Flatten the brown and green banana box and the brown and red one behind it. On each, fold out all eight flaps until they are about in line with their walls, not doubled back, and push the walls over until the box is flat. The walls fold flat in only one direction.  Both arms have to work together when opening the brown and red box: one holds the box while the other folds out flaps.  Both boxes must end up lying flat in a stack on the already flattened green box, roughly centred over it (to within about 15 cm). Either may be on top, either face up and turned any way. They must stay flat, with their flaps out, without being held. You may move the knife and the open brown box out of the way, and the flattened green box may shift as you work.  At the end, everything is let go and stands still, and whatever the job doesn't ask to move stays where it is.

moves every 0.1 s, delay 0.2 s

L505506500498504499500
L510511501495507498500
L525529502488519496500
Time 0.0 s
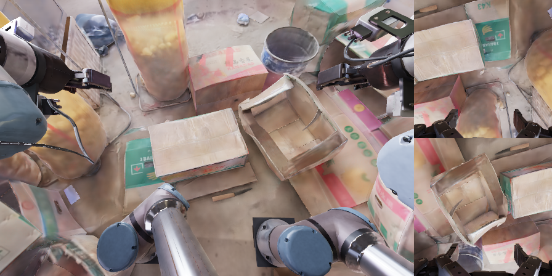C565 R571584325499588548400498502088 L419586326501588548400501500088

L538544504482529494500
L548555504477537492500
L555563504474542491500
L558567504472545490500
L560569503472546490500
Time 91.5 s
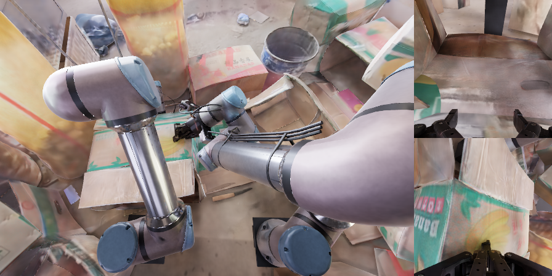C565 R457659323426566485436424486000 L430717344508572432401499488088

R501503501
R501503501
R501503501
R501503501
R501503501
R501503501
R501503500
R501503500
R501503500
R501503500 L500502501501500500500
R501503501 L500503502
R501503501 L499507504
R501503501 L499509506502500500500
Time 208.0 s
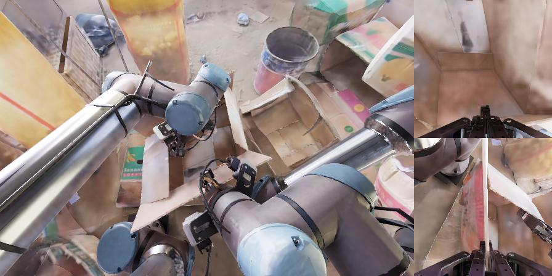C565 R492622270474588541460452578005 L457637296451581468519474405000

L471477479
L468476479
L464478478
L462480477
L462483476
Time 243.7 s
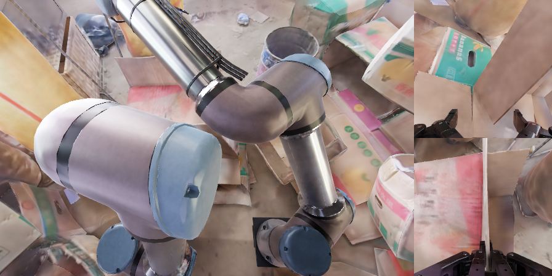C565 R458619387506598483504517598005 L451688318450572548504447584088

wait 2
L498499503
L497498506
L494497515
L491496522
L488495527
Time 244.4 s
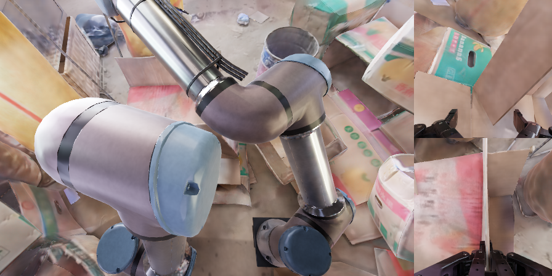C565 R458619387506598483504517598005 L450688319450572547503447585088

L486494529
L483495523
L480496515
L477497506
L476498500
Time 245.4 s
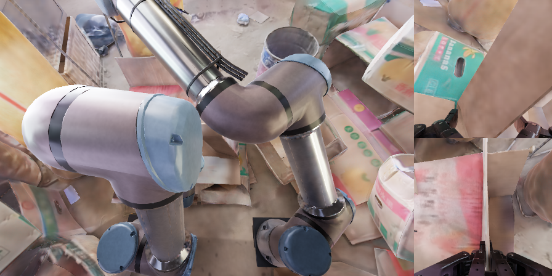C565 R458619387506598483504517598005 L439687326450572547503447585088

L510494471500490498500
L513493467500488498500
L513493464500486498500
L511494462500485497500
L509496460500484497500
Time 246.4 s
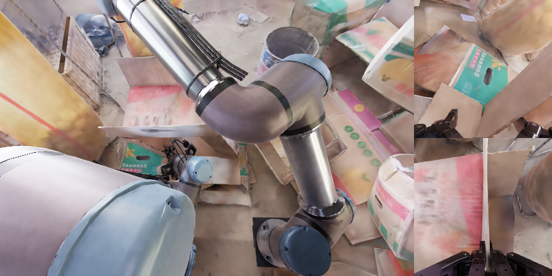C565 R458619387506598483504517598005 L442685307442575531476448582088

L485510464500475495500
L480513468500475495500
L477515472501475495500
L473517479501475495500
L471518484501475496500
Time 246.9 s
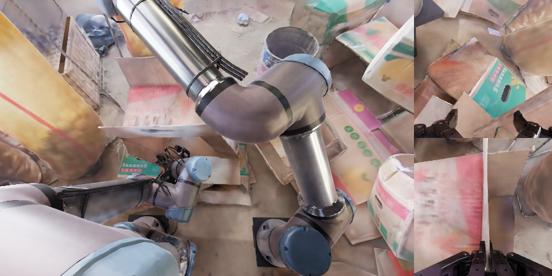C565 R458619387506598483504517598005 L438688296440578516454450573088

L474516490501479496500
L478514494501482497500
L486510496501488498500
L491506498500493499500
L496504498500496499500
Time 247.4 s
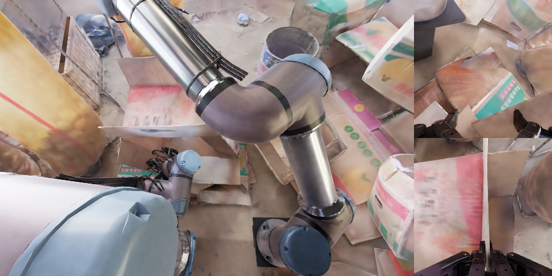C565 R458619387506598483504517598005 L429693293441580502436451559088

L498502499
hold
hold
hold
hold
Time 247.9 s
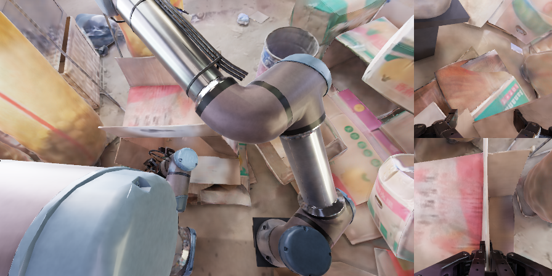C565 R458619387506598483504517598005 L428693293441581501434452558088

hold
L505497500
L509493501
L519485501500501497500
L527478502501502494500
L535468498503505484500
L540460495504508474500
L543456492505511465500
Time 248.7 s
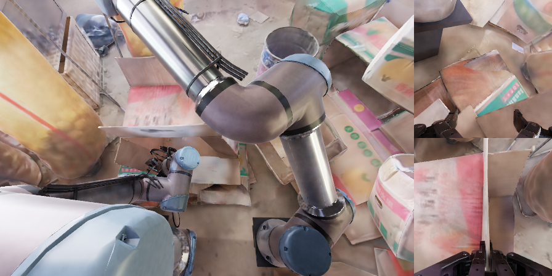C565 R458619387506598483504517598005 L435689292446584502432455558088

L543454490506512460500
L544462494507516457500
L546470500508519455500
L545482508509522456500
L545491515510525458500
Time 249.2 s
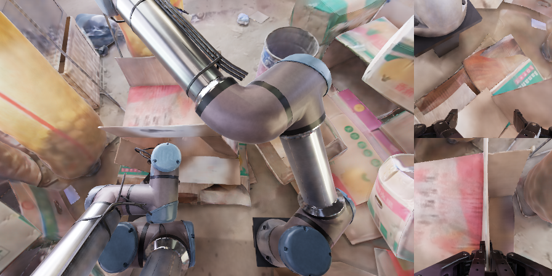C565 R458619387506598483503517598005 L447677290486599509428484567088

L545497521511526459500
L545501525512527459500
L544503526512527459500
L543504526511527459500
L543504525511527459500
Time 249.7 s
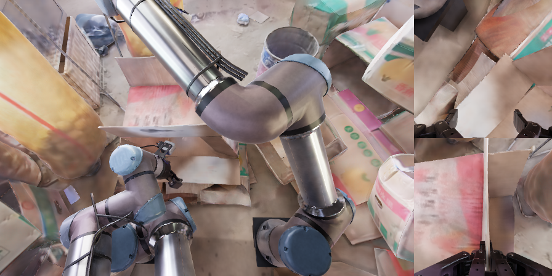C565 R458619387506598483503517598005 L460676294529595514444504583088

L543504525511528458500
L541506527514526461500
L540509528516524464500
L540518533523519471500
R499500498 L500500500500500500500
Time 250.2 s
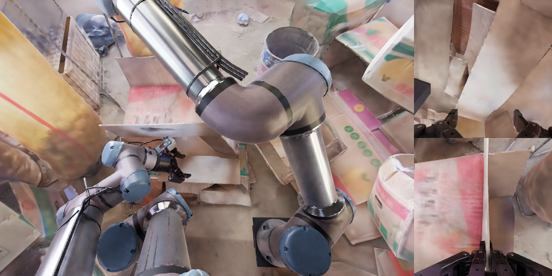C565 R458618388506598483504516599005 L473678301567574508473513595088

R499501498
R498502496 L496498495497498503500
R498502497 L492495492497497504500
R499502498 L492495493497497504500
R499502499 L494496495498498502500
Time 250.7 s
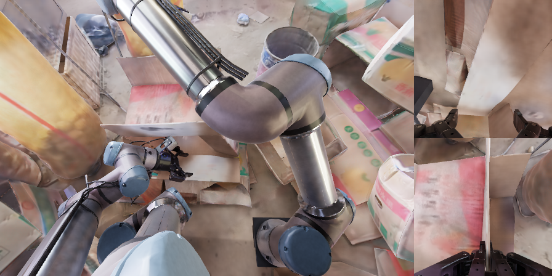C565 R458618388505598483503517599005 L473678301568572509475512596088

R500502499 L496498497
R500502500 L498499498
hold
hold
hold
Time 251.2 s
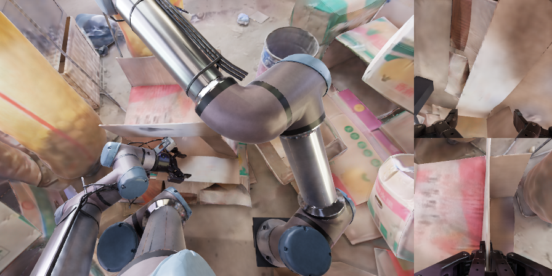C565 R458618387506598483503517598005 L472677300567573509473513595088

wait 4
L501502498
L501505496
L503511492501502500500
L506516488502503500500
L513518491505509500500
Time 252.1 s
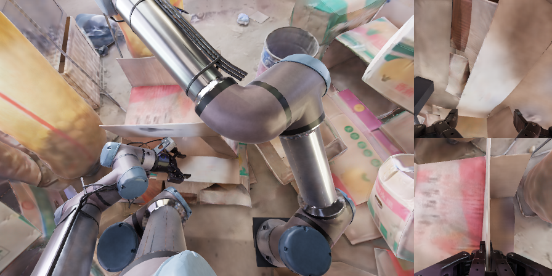C565 R458618387506598483503517598005 L472678299567574509473513595088

L520519494509515499500
L526518498512521499500
L531517502514525498500
L533516506516527498500
L534515509518527498500
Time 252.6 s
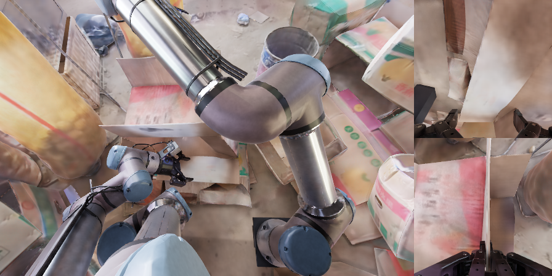C565 R458618387506598483503517598005 L477683297569572504490504599088

L528513518521521496500
L523512524524515493500
L515510531525508491500
L510508535526503489500
L506507538526499487500
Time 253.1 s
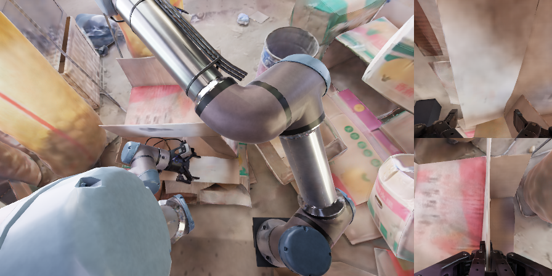C565 R458618387506598483503517598005 L485687302573568504509484598088

L504506541527497486500
L503505540527495486500
L502504539526495486500
L502503533522495488500
L501502527518496490500
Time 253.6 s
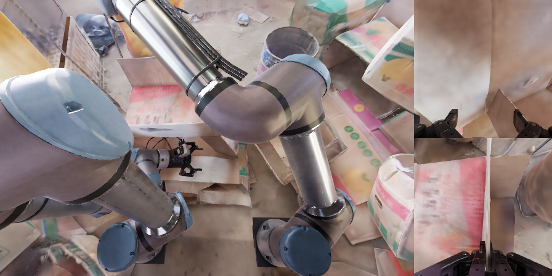C565 R458618387506598483503517598005 L487689315582552524502455589088

L501502518512497493500
L501501511507498496500
L500501506504499498500
L500500503
hold
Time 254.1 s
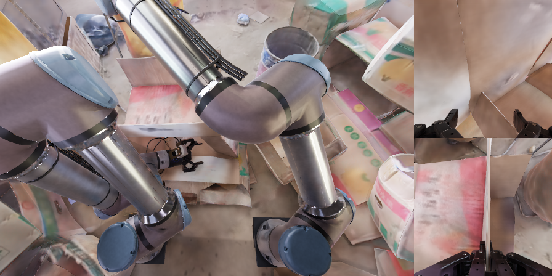C565 R458618387506598483503517598005 L487690321585542532496444583088

hold
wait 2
L502500502
L504500504
L508499509501501499500
L512499513501502499500
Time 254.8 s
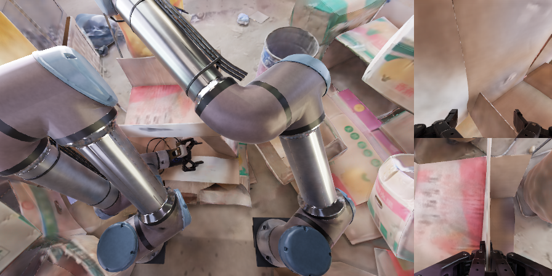C565 R458618387506598483503517598005 L487690322585542533496444583088

L515498517501503499500
L517498519501503499500
L519496517501503499500
L521495514501503499500
L522493508
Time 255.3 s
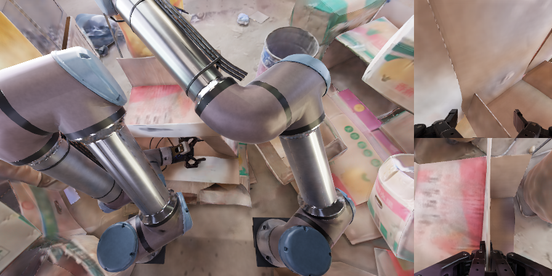C565 R458618387506598483503517598005 L491689326586540531497443582088

L524492502
L522491498
L521491495
L515493493
L510496490500502500500
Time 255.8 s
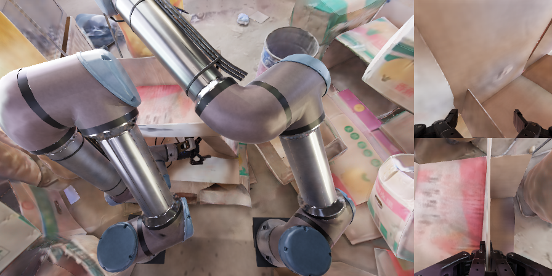C565 R458618387506598483503517598005 L498687327587540530498442582088

L504498485500504500500
L499500482500506500500
L495501479500507500500
L492502476500508500500
L491502475500508500500
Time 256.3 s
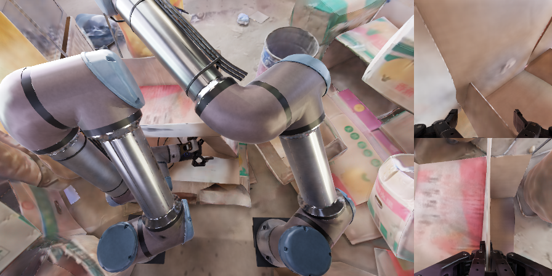C565 R458618387506598483503517598005 L499686323588539527501442581088

L491503475499508500500
L492502474499508500500
L493502475499509500500
L494501474500510500500
L495500474500510500500
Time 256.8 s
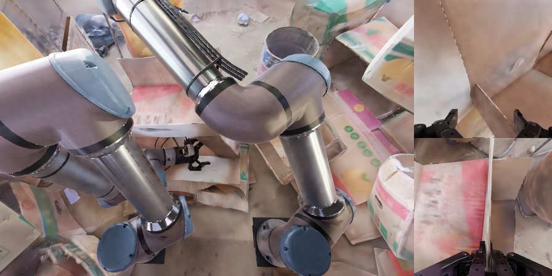C565 R458618387506598483503517598006 L496687317590539520507442581088

L496500473500511500500
L496499473500511500500
L498499473500512500500
L499498474500512500500
L500498475500512500500
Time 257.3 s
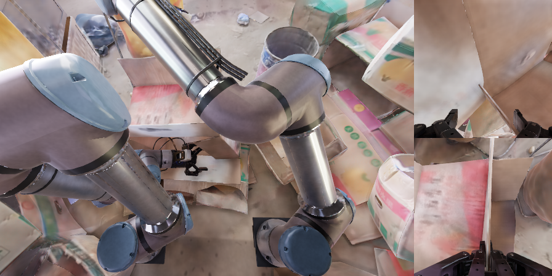C565 R458618387506598483503517598006 L495687309592539509517442580088

L500497476500511500500
L501497480500509500500
L500497484500508500500
L500498489500505500500
L500499493500504500500
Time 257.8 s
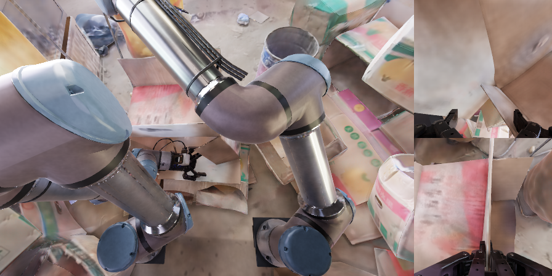C565 R458618387506598483503517598006 L495686302592539499525442578088

L500499496
L500500497
hold
hold
hold
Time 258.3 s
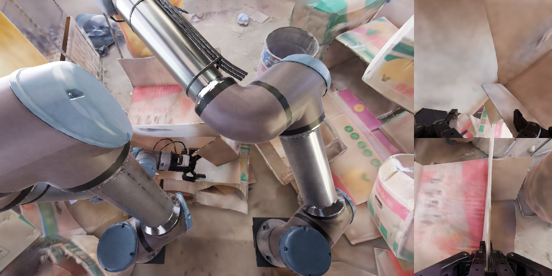C565 R458618387506598483503517598005 L494686301592539497527442577088

hold
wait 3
L501499498
L503498495500501500500
L506496488500504500500
L509495482500506500500
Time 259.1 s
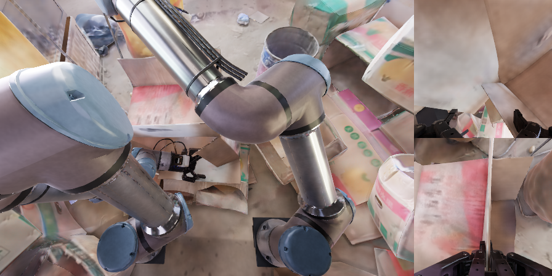C565 R458618387506598483503517598005 L494686301592539497527442577088

L512493478500508500500
L514492475500508500500
L517491474499508500500
L520490474499508500500
L524488475499508500500
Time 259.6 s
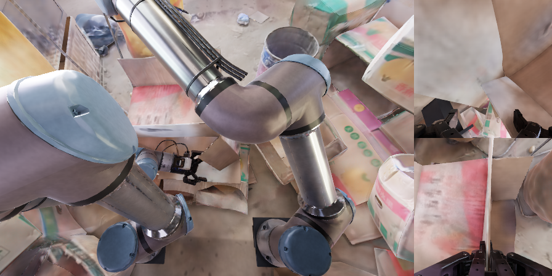C565 R458618387506598483503517598005 L497684295592539491533442575088

L526487477500507500500
L528486481500506500500
L529486484500505500500
L529486487500504500500
L529486490500504500500
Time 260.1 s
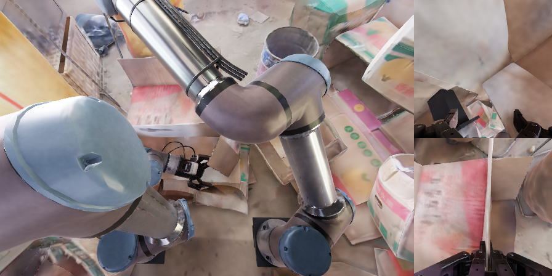C565 R458618387506598483503517598005 L505680288590539483539442572088

L525488493500503500500
L522490495
L515493498
L509495499
L505497500
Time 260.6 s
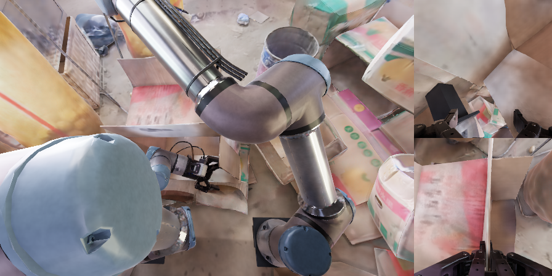C565 R458618387506598483503517598005 L512677285590540480541442571088

L502499501
hold
hold
hold
hold
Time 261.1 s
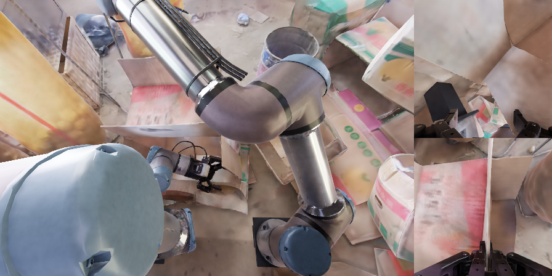C565 R458618387506598483503517598005 L513676285590540480541442570088

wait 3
L495501498
L490502497
L481503492500501503460
L473504488501501506460
L472500482503503514460
L472496478504503521490
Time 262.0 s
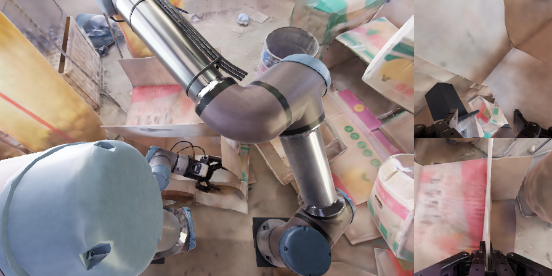C565 R458618387506598483503517598005 L509677284589541480543443570082

L475492474506504528460
L477490472506504532460
L479489472507504534460
L480488472507504534460
L480488472507504534460
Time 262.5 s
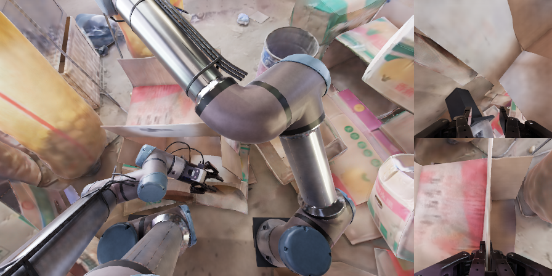C565 R458618387506598483503517598005 L502675277573565480560453564034

L479486473508504535472
L482490473509503535486
L485494473509502536492
L494506474511500535500
L502516475512498535500
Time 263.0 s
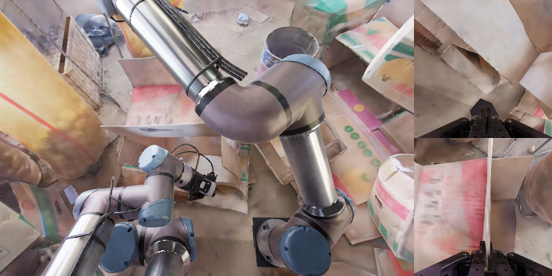C565 R458618387506598483503517598005 L496672269547587483576471559000

L509526475514496534500
L514532475515495533500
L516535475517496532500
L516536475518497531500
L511536476521502528500
